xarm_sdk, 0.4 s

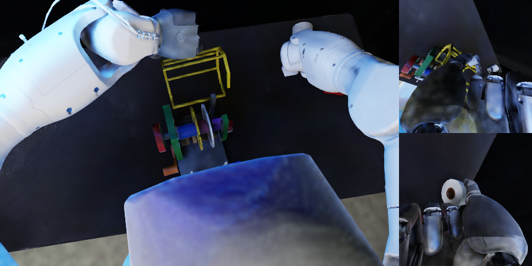R 621 -348 30, 52 15 -84, 22 93 31, 60, tips -55 -60 203, -53 -135 203, -26 -75 100, -5 -78 94, 13 -85 83. L 534 32 252, 53 -2 -84, 14 -98 11, 18, tips -41 82 194, -42 109 195, -25 76 99, -4 78 94, 15 84 84. Camera 175 37 814, 25 -3 -97, -13 -99 0
right.set_servo_cartesian([621.1, -348.2, 29.7, 159.9, 26.6, 157.4])
right.set_gripper_position(528)
right.move_thumb(-54.6, -60.2, 203.5)
right.move_index(-53.5, -134.8, 203.3)
right.move_middle(-25.6, -75.4, 100.1)
right.move_ring(-4.7, -78.0, 93.8)
right.move_little(13.4, -84.8, 83.3)
left.set_servo_cartesian([534.0, 32.2, 251.5, 172.5, -31.6, 11.9])
left.set_gripper_position(156)
left.move_thumb(-41.1, 82.3, 193.9)
left.move_index(-41.5, 109.3, 195.1)
left.move_middle(-24.6, 76.4, 99.2)
left.move_ring(-4.3, 78.5, 94.1)
left.move_little(14.8, 84.1, 84.0)

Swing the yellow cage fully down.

right.set_gripper_position(141)
right.move_thumb(-54.6, -60.1, 203.5)
right.move_index(-53.3, -134.4, 203.4)
left.set_servo_cartesian([484.2, 26.1, 279.4, 172.4, -26.8, 12.1])
left.set_gripper_position(96)
left.move_index(-41.5, 109.2, 195.1)
